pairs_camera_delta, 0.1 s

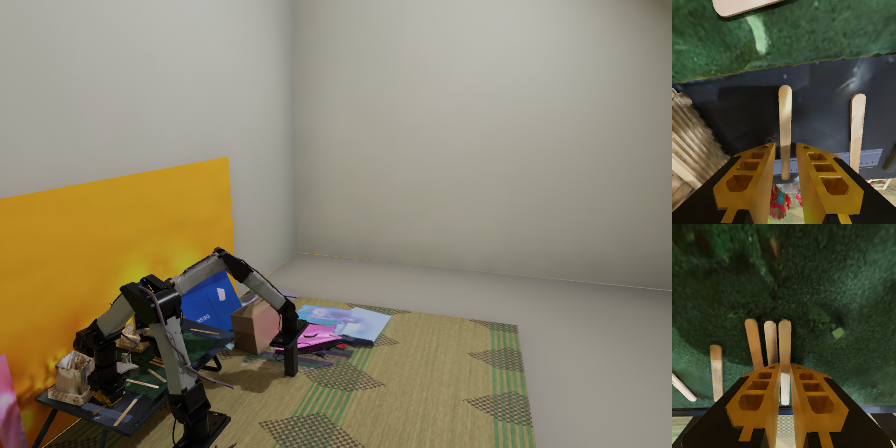R -581 460 1542, -10 94 33, 31 -28 91, 8. L -678 525 1336, -10 94 31, 92 21 -33, 20. Camera 855, 0 -97 -25

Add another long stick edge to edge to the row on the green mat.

R: position x=+0 y=+0 z=+0 grip=+15 | L: position x=-1 y=+2 z=+1 rotation rx=+0.0 ry=+0.3 rz=+0.2 grip=-15
